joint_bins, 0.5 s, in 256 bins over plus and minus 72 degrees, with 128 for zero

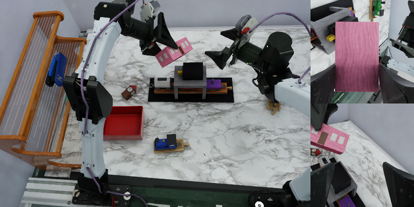R joints 15 94 58 42 -39 -7, 444 -74 254, 57 82 6, 80 -58 16, 85. L joints -12 129 140 -74 48 -20, 433 80 238, 15 -78 -60, -13 -62 77, 66. Camera -128 5 865, 49 14 -86, 8 -99 -12

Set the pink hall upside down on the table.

137 159 141 164 108 107 255 136 121 109 140 130 67 73
